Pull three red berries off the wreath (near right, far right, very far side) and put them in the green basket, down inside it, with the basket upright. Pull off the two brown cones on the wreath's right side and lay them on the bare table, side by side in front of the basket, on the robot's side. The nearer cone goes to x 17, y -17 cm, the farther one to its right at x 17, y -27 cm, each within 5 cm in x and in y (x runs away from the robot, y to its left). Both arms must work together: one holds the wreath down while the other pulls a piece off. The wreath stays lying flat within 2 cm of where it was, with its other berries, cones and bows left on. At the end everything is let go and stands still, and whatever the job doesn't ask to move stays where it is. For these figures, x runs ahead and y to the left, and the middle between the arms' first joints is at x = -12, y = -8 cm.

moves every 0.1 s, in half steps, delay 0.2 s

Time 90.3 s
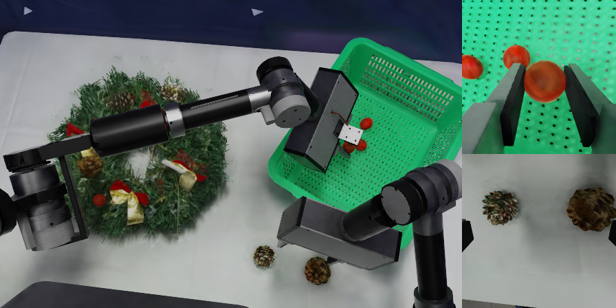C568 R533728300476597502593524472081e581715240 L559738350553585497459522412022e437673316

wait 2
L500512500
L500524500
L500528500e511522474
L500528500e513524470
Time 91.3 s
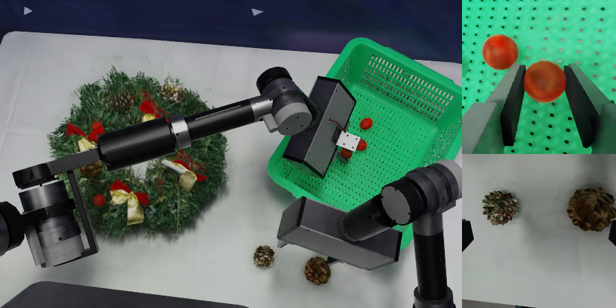C568 R533728300476597502593524472081e581715240 L559744349552585497459522412032e439677312

hold
hold
hold
hold
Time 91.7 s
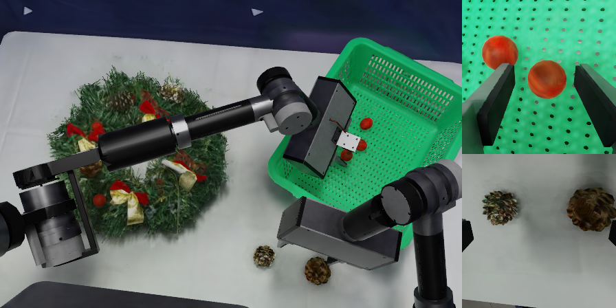C568 R533728300476597502593524472081e581715240 L559743349552585497459522412035e439676313

L500478500
L500458500
L500436502
L500422502e499492508
L476420505498492502507e485498510
L454426506497486506507
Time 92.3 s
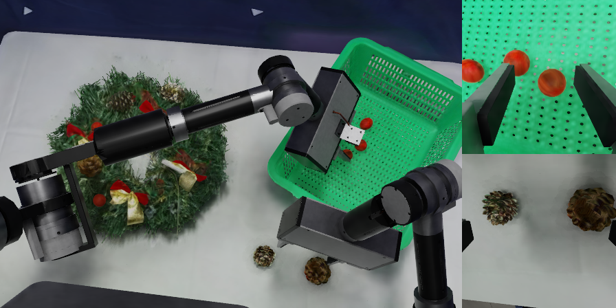C568 R533728300476597502593524472081e581715240 L558729349552585497460521411037e437675315

L431438512495482511514
L421442514493478511512
L415446514493476511515
L417446514493476511512
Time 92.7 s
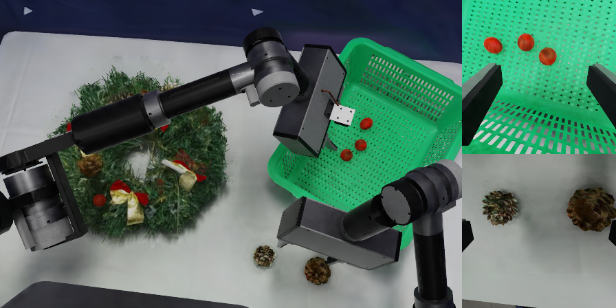C568 R533728300476597502593524472081e581715240 L545718351546589499470515406053e432675318

L417446514494478513514
L417446514494478513512
L439456511495482509509
L455468508497488506506
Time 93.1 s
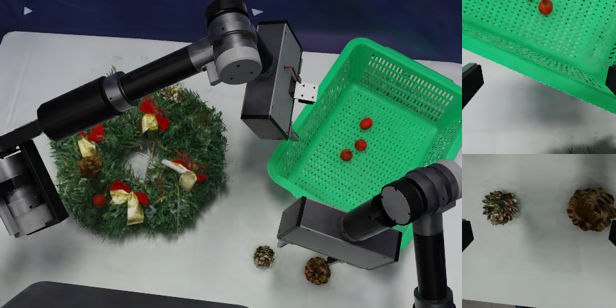C568 R533728300476597502593524472081e581715240 L527706353537593502486508401076e425674322

L476484503498494502500e482488514
L494494503e487492512
hold
hold
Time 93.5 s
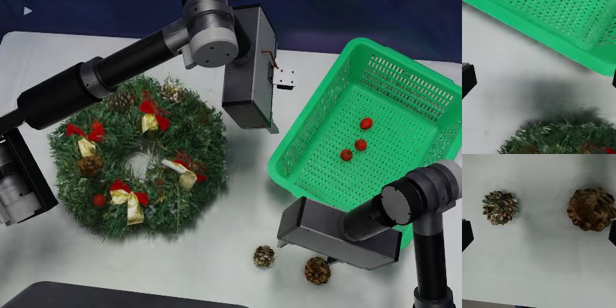C568 R533728300476597502593524472081e581715240 L521702354535594502492506401082e421673324

hold
hold
hold
hold
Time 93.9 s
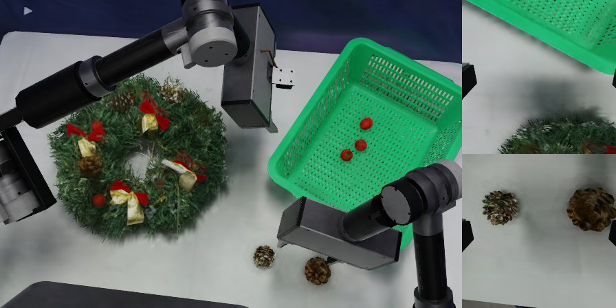C568 R533728300476597502593524472081e581715240 L521702354535594502492506401082e421672324

hold
hold
hold
hold
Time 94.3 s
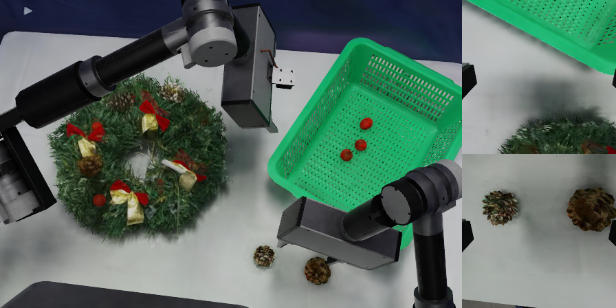C568 R533728300476597502593524472081e581715240 L521702354535594502492506401082e421672324

hold
hold
hold
